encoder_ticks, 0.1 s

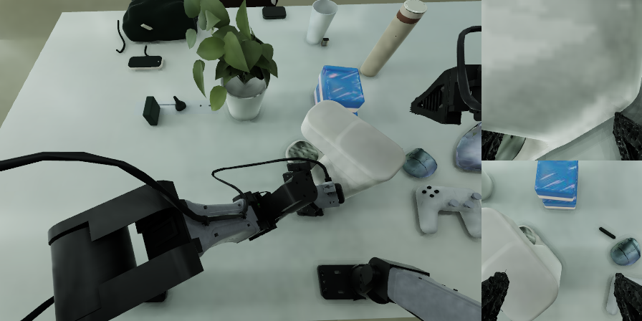R joints -14 77 99 -84 -8 -12, 276 -321 300, 47 3 -88, 1 -100 -3, 93. L joints -66 121 59 35 -8 27, 239 -202 38, 47 -75 -46, -85 -26 -45, 93. Camera 84 0 550, 39 0 -92, -2 -100 -1
1891,2926,3170,1092,1959,1911,93,1300,3426,2715,2451,1962,2358,93

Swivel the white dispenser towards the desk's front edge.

1891,2926,3170,1092,1959,1911,94,1304,3427,2718,2464,1952,2358,94
